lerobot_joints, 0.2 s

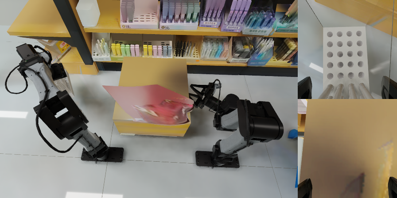R joints -3 91 10 83 -60 90, 288 -145 164, 54 84 3, 6 -1 -100, 84. L joints 41 90 82 -50 9 13, 318 519 212, 50 24 -83, 43 -90 1, 76. Camera -166 40 857, 50 3 -87, 5 -100 0
{"right_j1.pos": -3.0, "right_j2.pos": 90.5, "right_j3.pos": 10.2, "right_j4.pos": 83.5, "right_j5.pos": -60.1, "right_j6.pos": 89.8, "right_grip.pos": 85, "left_j1.pos": 41.4, "left_j2.pos": 89.8, "left_j3.pos": 82.3, "left_j4.pos": -49.7, "left_j5.pos": 9.0, "left_j6.pos": 12.8, "left_grip.pos": 77}

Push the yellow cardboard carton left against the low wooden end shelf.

{"right_j1.pos": -3.0, "right_j2.pos": 90.5, "right_j3.pos": 10.2, "right_j4.pos": 83.5, "right_j5.pos": -60.1, "right_j6.pos": 89.8, "right_grip.pos": 86, "left_j1.pos": 40.3, "left_j2.pos": 83.9, "left_j3.pos": 91.2, "left_j4.pos": -61.9, "left_j5.pos": 4.9, "left_j6.pos": 6.2, "left_grip.pos": 70}
